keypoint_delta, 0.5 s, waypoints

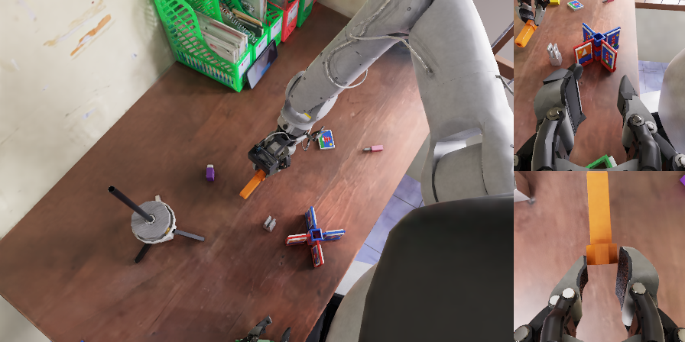R 18 851 330, -43 77 -47, -73 1 68, 28. L 39 719 -44, 48 22 85, 87 -2 -49, 31. Camera 903, 0 93 36, 100 0 0

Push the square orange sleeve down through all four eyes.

R497472501477499518517498481 L500500500504500498496500502
